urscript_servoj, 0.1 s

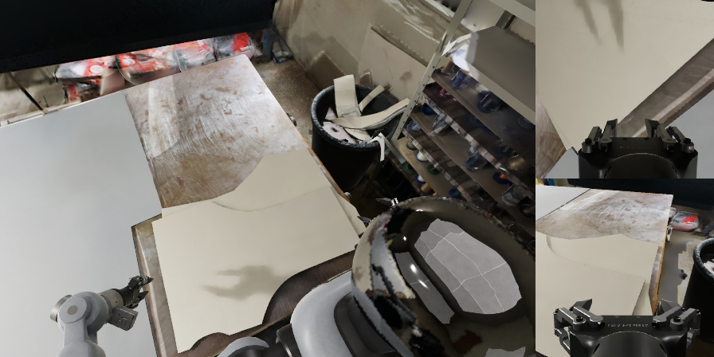R joints -121 72 72 135 21 -32 -38, 298 -336 181, 78 24 -58, 28 -96 -1, 102. L joints 111 -26 -66 -107 29 -43 55, 375 434 130, 35 -30 -89, -59 67 -46, 42. Camera 0 189 1119, 50 -23 -84, -42 -91 0
servoj([-2.1194, 1.2617, 1.2521, 2.3593, 0.3606, -0.5600, -0.6706]) # right
rq_move(0) # right
servoj([1.9318, -0.4496, -1.1569, -1.8597, 0.5067, -0.7498, 0.9628]) # left
rq_move(149) # left

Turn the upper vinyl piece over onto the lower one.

servoj([1.9416, -0.3457, -1.0639, -1.8819, 0.7540, -0.8013, 0.7737]) # left
rq_move(150) # left
